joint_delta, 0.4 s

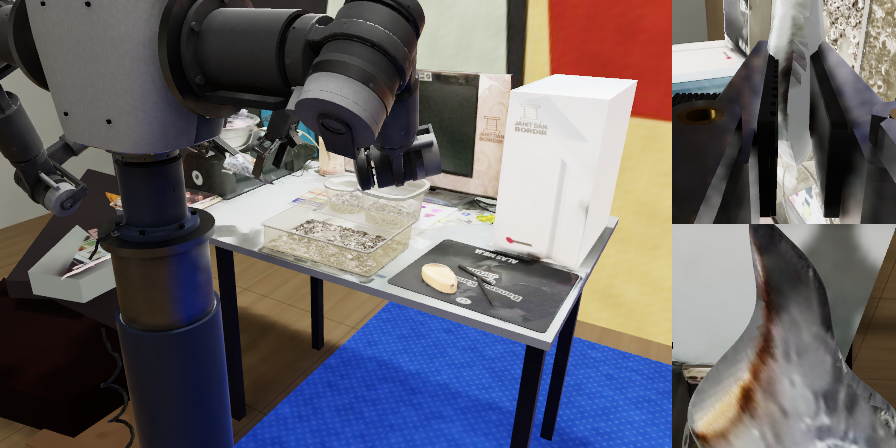R joints -44 106 57 -83 37 111 140, 399 101 161, -4 43 -90, -100 -8 1, 73. L joints 64 71 -82 -94 95 -89 -30, 384 196 189, 7 -90 -42, -3 42 -91, 9. Camera -541 -698 539, 78 50 -39, 54 -84 0

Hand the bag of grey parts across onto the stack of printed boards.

R530480491489544509526501 L500500500500500500500493
